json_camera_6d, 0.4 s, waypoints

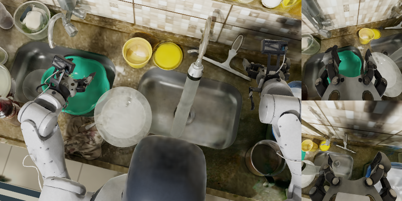R 354 -123 1171, 5 -61 79, 100 7 -1, 121. L -232 -110 1286, 45 -68 58, 87 46 -14, 78. Camera 1407, 0 -25 -97
{"right": {"position": [0.354, -0.123, 1.171], "rotation": [0.052, -0.787, -0.615, 0.997, 0.072, -0.008], "gripper": 0.121}, "left": {"position": [-0.232, -0.110, 1.286], "rotation": [0.176, -0.572, -0.801, 0.875, 0.464, -0.139], "gripper": 0.078}}

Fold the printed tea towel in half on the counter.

{"right": {"position": [0.354, -0.123, 1.171], "rotation": [0.052, -0.787, -0.615, 0.997, 0.072, -0.008], "gripper": 0.121}, "left": {"position": [-0.276, -0.008, 1.310], "rotation": [0.331, -0.840, -0.430, 0.898, 0.420, -0.129], "gripper": 0.027}}
